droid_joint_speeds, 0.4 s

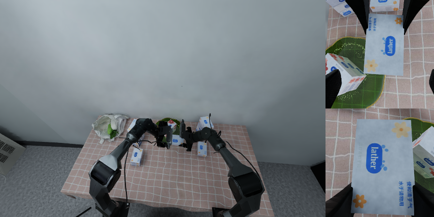R joints 18 100 -77 35 51 -92, 365 -64 178, 21 53 -82, 97 -3 23, 56. L joints -24 103 -92 -30 61 79, 357 26 233, 19 -52 -83, -97 2 -24, 99. Camera -43 29 962, 65 4 -76, 7 -100 1

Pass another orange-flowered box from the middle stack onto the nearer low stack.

[0.00, 0.00, 0.00, 0.00, 0.00, -0.01, 0.84, 0.00, 0.00, 0.00, 0.00, 0.00, 0.00, 0.00]
